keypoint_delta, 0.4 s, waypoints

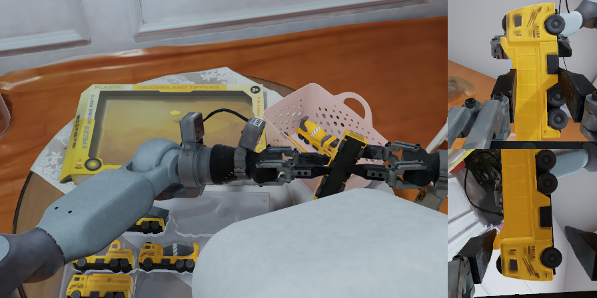R 196 666 500, -97 11 20, -23 -48 -85, 70. L 166 684 502, 95 -25 -19, -29 -47 -83, 37. Camera 1043, 0 79 62, 100 0 0

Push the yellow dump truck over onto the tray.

R541497494503505505499499498 L499500501511518529489483468
